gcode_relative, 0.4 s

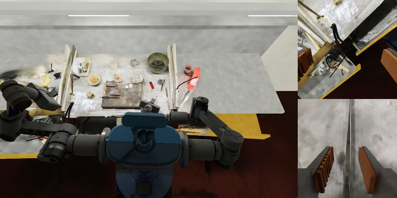R 381 -36 25, 54 -13 -83, -35 -93 -8, 26. L 222 486 342, 29 -2 -96, -64 -74 -18, 68. Camera -165 -13 1140, 47 0 -88, 4 -100 2

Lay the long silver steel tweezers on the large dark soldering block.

T1 G91 G1 X0.0 Y-0.2 Z-4.2 A0.0 B0.2 C0.5 S0.0
